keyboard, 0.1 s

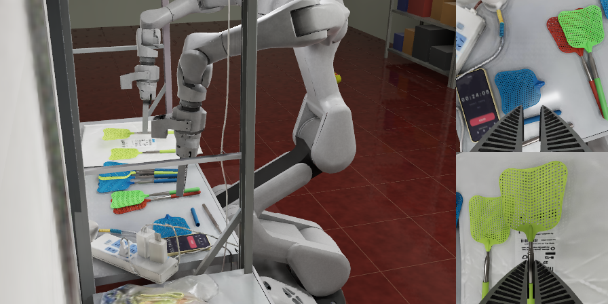R -308 762 1963, -5 97 -24, -14 23 96, 7. L -130 715 1394, -13 99 1, 5 0 100, 25. Base. Camera 822, 0 40 92, 100 0 0

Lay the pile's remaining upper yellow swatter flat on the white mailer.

R> f8 w8 x7 L> z2
